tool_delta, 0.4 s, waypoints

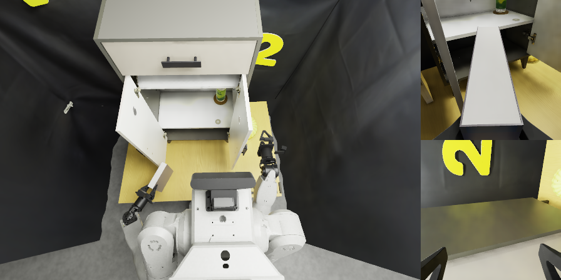R 281 1065 391, 1 34 94, 4 94 -34, 89. L -337 1217 156, 46 25 85, 88 1 -48, 35. Camera 1607, -1 94 33, 100 1 0

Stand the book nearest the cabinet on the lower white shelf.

R500498498500500500501 L619501591518500494488
